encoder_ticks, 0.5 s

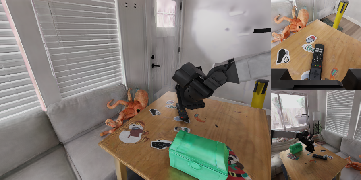R joints 14 139 121 -34 45 39, 580 44 63, 59 -58 -57, -67 -74 6, 41. Camera 355 521 358, 71 -61 -36, -67 -74 -8
2210,3632,3421,1660,2557,2489,41

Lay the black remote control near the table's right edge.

2193,3634,3432,1655,2529,2507,41
